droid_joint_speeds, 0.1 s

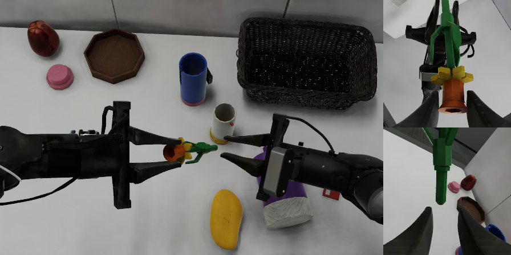R joints 11 96 -45 -81 -63 12, 310 -59 228, 26 94 -21, 83 -11 54, 25. L joints -21 72 -57 -73 53 -55, 249 30 345, 26 -90 -36, 87 5 50, 24. Camera 16 -16 951, 41 3 -91, 7 -100 0

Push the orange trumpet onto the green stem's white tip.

[0.09, 0.02, 0.10, 0.39, 0.02, -0.07, 0.74, -0.01, 0.00, 0.00, 0.00, 0.00, 0.01, 0.86]
